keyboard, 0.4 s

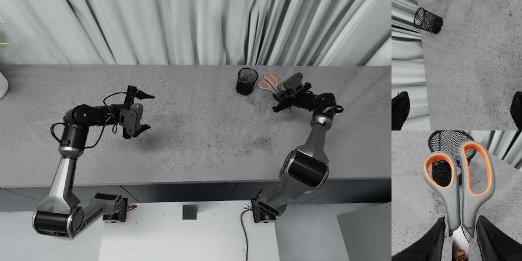R 331 742 554, -35 62 70, 80 -18 56, 29. L -160 649 409, 69 58 42, -19 71 -67, 98. Camera 887, 0 89 46, 100 0 0

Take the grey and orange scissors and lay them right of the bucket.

R> d38 f20 w22 k3 e8 j2 x29 L> a4 r1 w1 i1 q1
